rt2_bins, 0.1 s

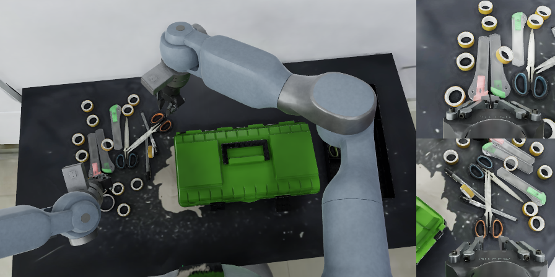R 535 68 77, -8 24 -97, 79 61 9, 26. L 381 268 13, 47 7 -88, 15 -99 0, 3. Camera 145 -18 1014, 30 -3 -95, -11 -99 0

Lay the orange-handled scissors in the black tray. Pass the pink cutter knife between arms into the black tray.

0 128 128 128 128 128 128 191 129 128 134 128 128 128 174
